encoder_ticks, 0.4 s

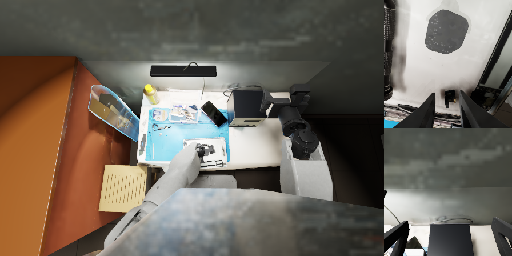R joints 31 -3 -2 126 -4 -27 1, 445 -234 482, 93 2 -37, 1 -100 -1, 89. L joints -7 5 -33 -63 -54 40 41, 275 43 23, 0 1 -100, -95 -32 0, 26. Torso joints -149. Base. Head 0 75. Camera 159 59 1072, 26 0 -97, 0 -100 0
2401,2016,2027,3481,2005,1744,2056,89,1966,2109,1674,1329,1432,2504,2516,26,-149,0,0,2048,2048,2899

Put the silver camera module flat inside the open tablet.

2401,2016,2027,3481,2005,1744,2056,89,1922,2107,1783,1213,1408,2572,2570,27,-149,0,0,2048,2048,2899
